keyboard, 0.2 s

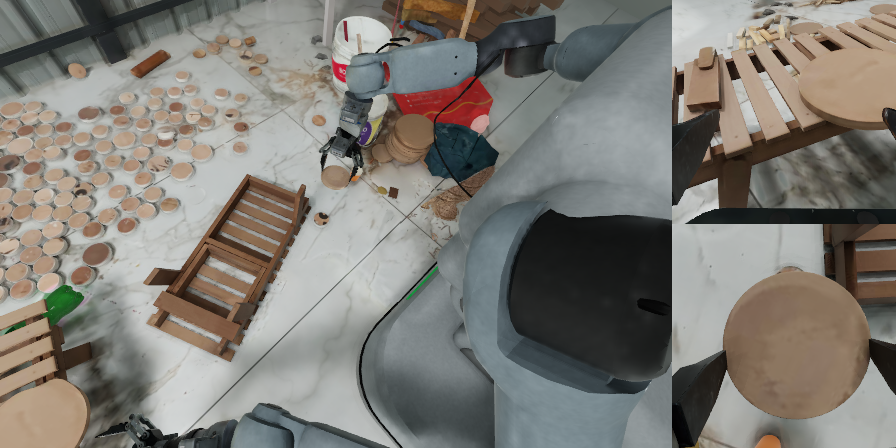R 99 775 571, -13 93 -34, -94 0 34, 87. L -312 681 -123, -94 29 -18, -16 9 98, 100. Camera 933, 11 88 46, 99 -13 0

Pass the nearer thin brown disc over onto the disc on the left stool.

R> a13 r18 w2 x12 L> d16 r2 w24 k1 e3 j1
